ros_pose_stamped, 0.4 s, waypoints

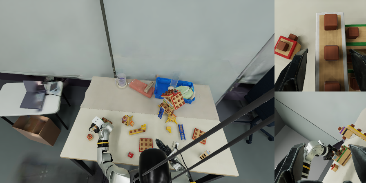R 228 -65 172, 68 68 29, 53 -18 -83, 55. L 353 353 71, 32 63 -71, 87 -49 -4, 49. Camera -103 78 1016, 66 -1 -75, 2 -100 3
right_pose: {position: {x: 0.2285, y: -0.0647, z: 0.1719}, orientation: {x: -0.593, y: 0.076, z: -0.488, w: 0.636}}
right_gripper: {position: 0.0548}
left_pose: {position: {x: 0.3531, y: 0.3532, z: 0.0711}, orientation: {x: -0.802, y: -0.458, z: -0.320, w: 0.211}}
left_gripper: {position: 0.0486}

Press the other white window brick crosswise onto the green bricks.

right_pose: {position: {x: 0.2317, y: -0.1470, z: 0.1531}, orientation: {x: -0.687, y: 0.185, z: -0.559, w: 0.426}}
right_gripper: {position: 0.0550}
left_pose: {position: {x: 0.3552, y: 0.3531, z: 0.1263}, orientation: {x: -0.801, y: -0.461, z: -0.328, w: 0.197}}
left_gripper: {position: 0.0496}
